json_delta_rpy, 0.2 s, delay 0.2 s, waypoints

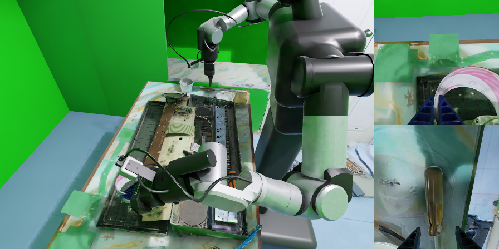R 289 -352 48, -1 -1 -100, 9 -100 1, 37. L 472 440 161, 85 -2 -53, -3 -100 0, 7. Camera 253 709 702, 11 -73 -68, -99 -16 0

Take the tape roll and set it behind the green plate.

{"right": {"position": {"x": 0.9, "y": 0.3, "z": -0.1}, "rotation": {"roll": 0.1, "pitch": -0.2, "yaw": 0.1}}, "left": {"position": {"x": -6.5, "y": 102.2, "z": -25.1}, "rotation": {"roll": 0.1, "pitch": 0.1, "yaw": 13.2}, "grip": 0.00}}
